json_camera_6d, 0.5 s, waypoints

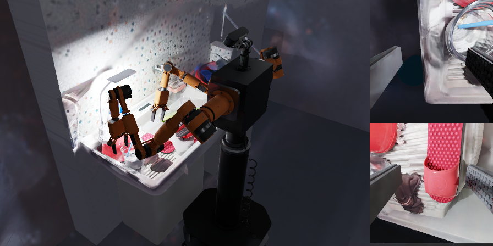R -167 -14 1954, -21 94 27, 62 -9 78, 72. L -332 138 1692, 2 83 55, 61 -45 66, 73. Camera 1404, 0 -83 -56
{"right": {"position": [-0.167, -0.014, 1.954], "rotation": [-0.754, -0.337, 0.564, 0.621, -0.087, 0.779], "gripper": 0.072}, "left": {"position": [-0.332, 0.138, 1.692], "rotation": [-0.795, -0.325, 0.513, 0.607, -0.450, 0.655], "gripper": 0.073}}

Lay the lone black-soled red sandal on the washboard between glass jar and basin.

{"done": true}
